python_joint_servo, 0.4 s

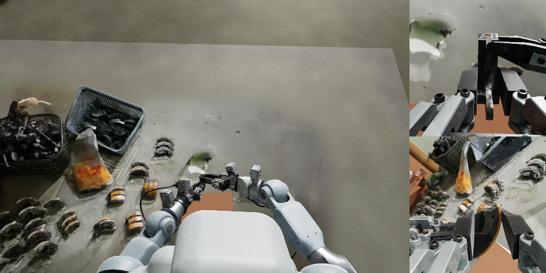R joints -55 64 -4 82 42 -24 -38, 430 56 213, 29 90 -34, 68 -44 -59, 29. L joints 83 -65 -9 -109 -51 22 -12, 409 63 197, 70 -44 -56, -14 -86 49, 19. Camera -1 30 1442, 45 2 -89, 3 -100 -1
right.servo_j([-0.958, 1.117, -0.068, 1.430, 0.732, -0.416, -0.657])
right.gripper.move(0.029)
left.servo_j([1.441, -1.133, -0.154, -1.906, -0.882, 0.385, -0.201])
left.gripper.move(0.019)

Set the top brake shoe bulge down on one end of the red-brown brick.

right.gripper.move(0.046)
left.servo_j([1.442, -1.131, -0.156, -1.905, -0.884, 0.384, -0.200])
left.gripper.move(0.000)
